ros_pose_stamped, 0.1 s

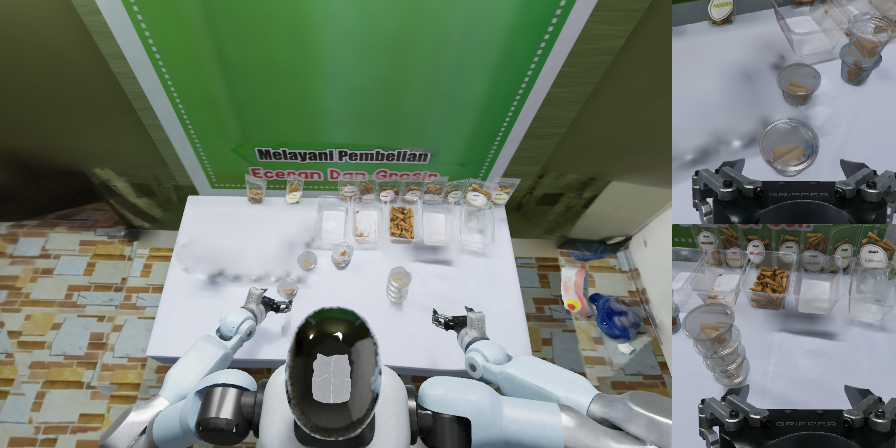R 340 -333 228, 69 7 -72, 10 -99 0, 97. L 415 219 108, 61 -23 -76, -36 -93 0, 98. Camera -86 -18 1441, 51 3 -86, 3 -100 -2
right_pose: {position: {x: 0.3400, y: -0.3328, z: 0.2284}, orientation: {x: -0.926, y: -0.048, z: -0.373, w: 0.019}}
right_gripper: {position: 0.0968}
left_pose: {position: {x: 0.4146, y: 0.2188, z: 0.1082}, orientation: {x: 0.923, y: -0.170, z: 0.340, w: 0.064}}
left_gripper: {position: 0.0981}

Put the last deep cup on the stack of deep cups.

right_pose: {position: {x: 0.3394, y: -0.3328, z: 0.2282}, orientation: {x: -0.927, y: -0.048, z: -0.372, w: 0.019}}
right_gripper: {position: 0.0985}
left_pose: {position: {x: 0.4186, y: 0.2165, z: 0.1029}, orientation: {x: 0.923, y: -0.173, z: 0.339, w: 0.063}}
left_gripper: {position: 0.0977}
